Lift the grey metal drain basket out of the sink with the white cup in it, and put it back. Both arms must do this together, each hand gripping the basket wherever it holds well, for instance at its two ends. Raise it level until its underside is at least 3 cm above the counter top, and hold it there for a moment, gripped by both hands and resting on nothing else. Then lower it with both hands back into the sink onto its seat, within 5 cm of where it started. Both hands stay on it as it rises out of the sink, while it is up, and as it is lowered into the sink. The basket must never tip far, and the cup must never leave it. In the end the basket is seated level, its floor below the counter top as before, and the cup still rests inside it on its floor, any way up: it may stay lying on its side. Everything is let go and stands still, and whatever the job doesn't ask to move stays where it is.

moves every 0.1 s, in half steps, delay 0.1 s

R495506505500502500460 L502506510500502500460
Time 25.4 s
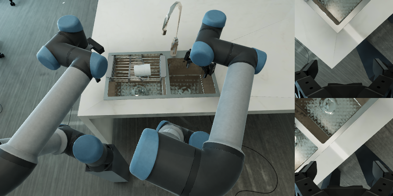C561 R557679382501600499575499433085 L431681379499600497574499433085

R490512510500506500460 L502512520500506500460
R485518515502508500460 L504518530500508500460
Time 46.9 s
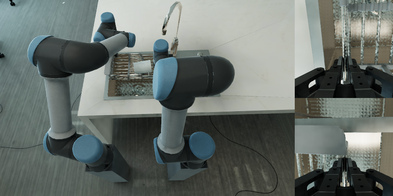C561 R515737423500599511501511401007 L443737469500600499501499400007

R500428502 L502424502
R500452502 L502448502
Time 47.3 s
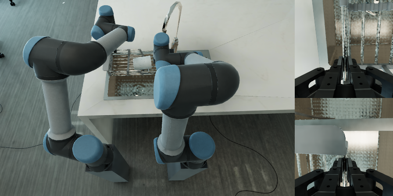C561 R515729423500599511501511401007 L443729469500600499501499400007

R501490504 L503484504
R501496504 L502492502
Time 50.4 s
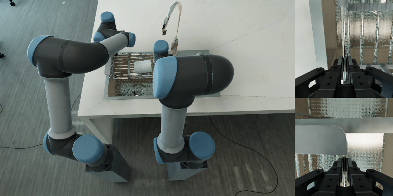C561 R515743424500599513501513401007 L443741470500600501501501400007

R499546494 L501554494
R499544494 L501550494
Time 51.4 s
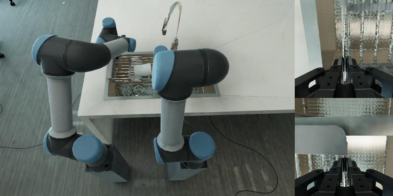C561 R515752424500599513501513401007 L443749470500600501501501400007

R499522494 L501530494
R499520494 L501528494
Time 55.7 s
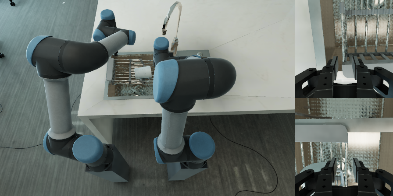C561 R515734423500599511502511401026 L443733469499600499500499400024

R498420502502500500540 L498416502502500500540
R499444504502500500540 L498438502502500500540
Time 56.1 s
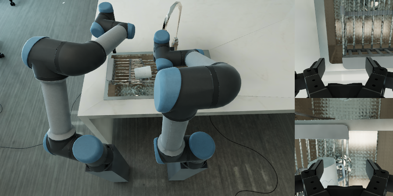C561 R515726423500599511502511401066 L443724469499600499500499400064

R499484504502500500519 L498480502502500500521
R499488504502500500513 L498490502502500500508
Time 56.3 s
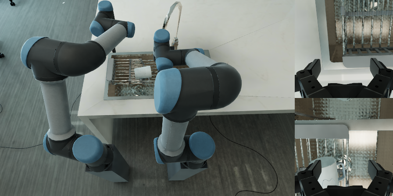C561 R515725423500599511502511401081 L443722469499600499500499400085

R499490504
R501490504
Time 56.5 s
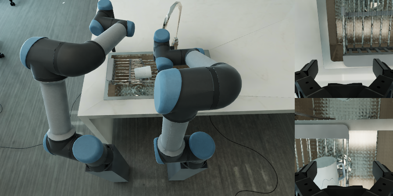C561 R515725423500599511502511401085 L443721469500600500500500400085

R501490504 L498506500
R501492504 L498508500
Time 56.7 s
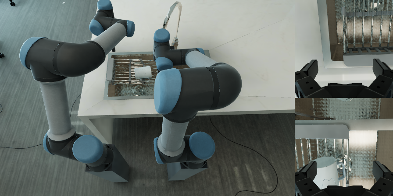C561 R515725423500599511502511401085 L443721469500600500500500400085

R501492504 L500508500
R501494504 L500508500
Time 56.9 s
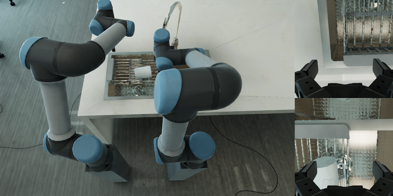C561 R515725423500599511502511401085 L443721469500600500500500400085

R500494502 L500508498
R500494502 L500508498
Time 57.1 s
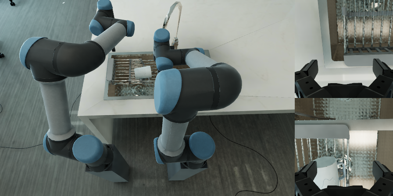C561 R515725423500599511502511401085 L443721470500600500500500400085

R500494502 L500508498
R500494502 L500508498
R500496502 L500508498
R500496502 L500508498
R500496502 L500508498
L500506498
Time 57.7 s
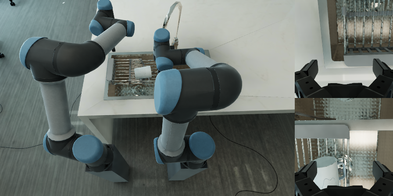C561 R515724423500599511502511401085 L443721469500600500500500400085

L500506498
hold
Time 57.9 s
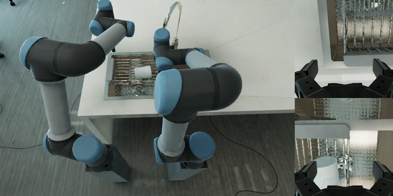C561 R515724423500599512502512401085 L443722469500600500500500400085

hold
hold
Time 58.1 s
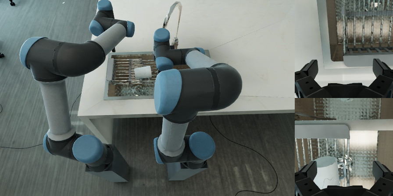C561 R515724423500599512502512401085 L443722469500600500500500400085

hold
hold
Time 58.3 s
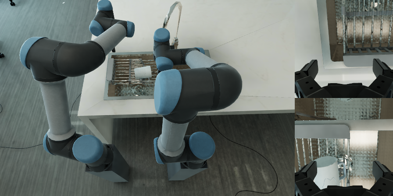C561 R515724424500599512502512401085 L443722469500600500500500400085

hold
hold
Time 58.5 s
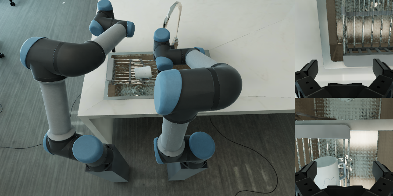C561 R515724424500599512502512401085 L443722469500600500500500400085

hold
hold
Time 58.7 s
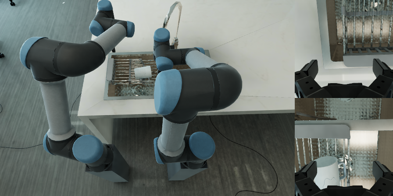C561 R515724424500599512502512401085 L443722469500600500500500400085

hold
hold
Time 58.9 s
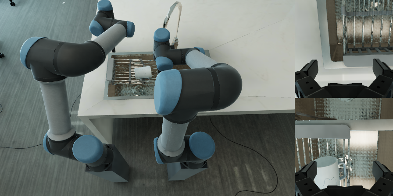C561 R515724424500599512502512401085 L443722469500600500500500400085

hold
hold
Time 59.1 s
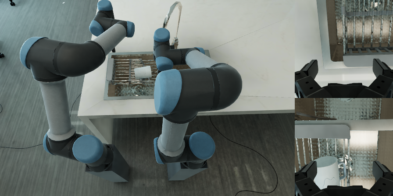C561 R515724424500599512502512401085 L443722469500600500500500400085

done
